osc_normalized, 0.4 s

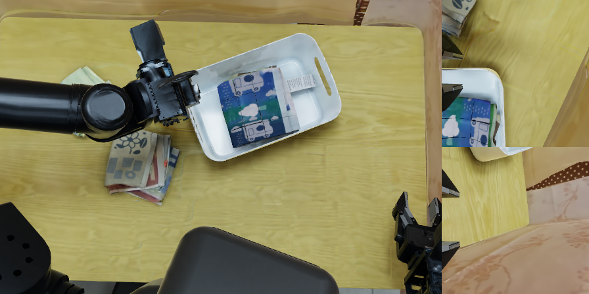R 330 -286 186, 81 14 -58, 16 -99 -1, 51. L 361 202 159, 21 -3 -98, 63 -76 16, 30. Camera 149 39 1168, 15 6 -99, 36 -93 0

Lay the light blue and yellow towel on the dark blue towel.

[0.000, 0.000, 0.000, 0.000, 0.000, 0.000, 0.06, -0.257, 0.602, -0.092, -0.014, -0.023, 0.185, 0.44]
